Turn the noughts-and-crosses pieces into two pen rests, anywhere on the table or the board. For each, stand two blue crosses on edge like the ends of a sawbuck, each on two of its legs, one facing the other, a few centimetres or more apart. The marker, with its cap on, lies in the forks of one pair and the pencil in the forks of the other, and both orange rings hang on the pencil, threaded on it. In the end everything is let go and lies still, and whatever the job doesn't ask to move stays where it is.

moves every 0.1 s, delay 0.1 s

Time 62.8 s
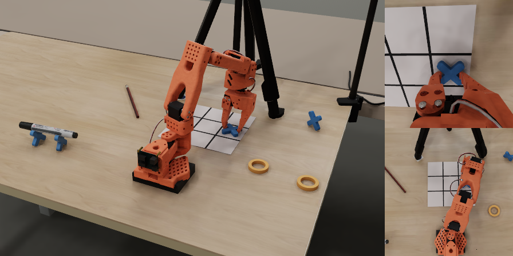C531 R519640480491599492589505456026

R499501499
R499496499
R499491499
R501483500
R501477501
R502485502
R502495502
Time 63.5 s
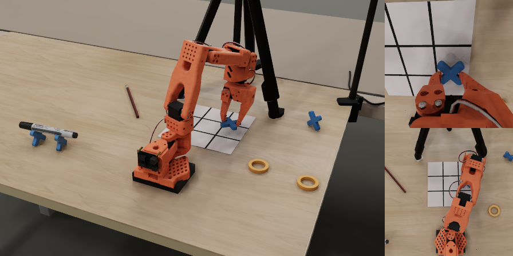C531 R518634479489599491589505456026

R501498501
R501498501
R501498501
hold
hold
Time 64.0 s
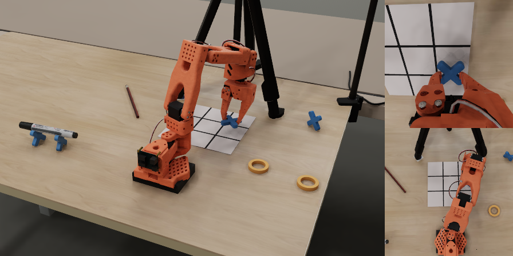C531 R518634479490599491589505456026

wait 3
R502500501502501498490
R504500501503502497490
R506500500507505494490
R510500500510507490490
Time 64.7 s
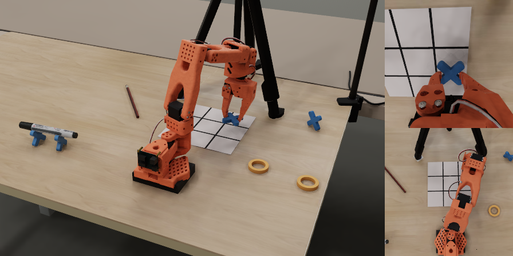C531 R520633481497600498590502456025

R511500498511508490490
R512500498511509489490
R512500498511510489490
R512500497511509489490
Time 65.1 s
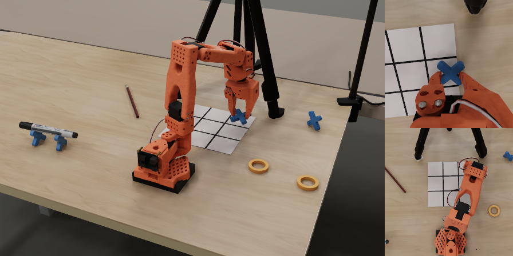C531 R525632482515598515584495446025

R512500497511509489490
R512500496512510489490
R512501496511509489490
R512501496511509490490
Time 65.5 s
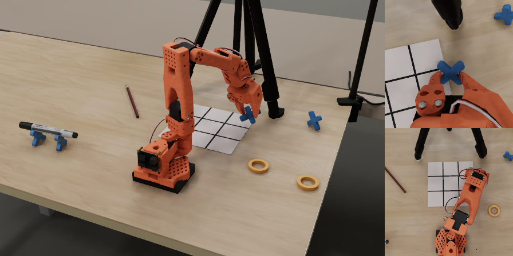C531 R531631482535589530576491436025

R512500495511509490490
R512500494511509489490
R512501494512508489490
R512501494511508489490
